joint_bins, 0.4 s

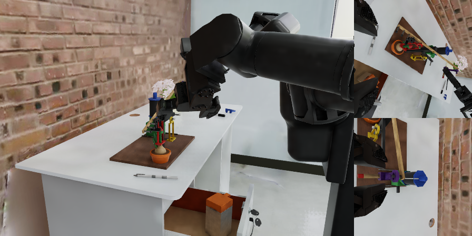R joints 32 -124 -52 -145 -156 -3 -68, 430 -137 201, 71 1 -70, 2 -100 0, 33. L joints 99 61 123 -144 87 37 -41, 305 238 210, 40 -68 -61, -86 -50 1, 82. Camera 55 958 423, 34 -90 -27, -94 -35 0

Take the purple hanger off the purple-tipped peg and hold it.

131 126 130 130 132 127 130 89 128 128 128 128 128 128 128 254
